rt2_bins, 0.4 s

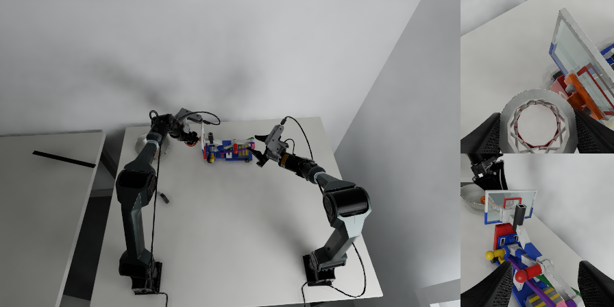R 419 -103 205, 64 72 -28, 77 -58 26, 56. L 515 164 143, 42 -30 -86, -52 -85 4, 59. Camera -187 15 1029, 57 -2 -82, -4 -100 -1

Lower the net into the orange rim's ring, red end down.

0 128 128 128 128 128 128 101 128 127 128 128 128 128 207
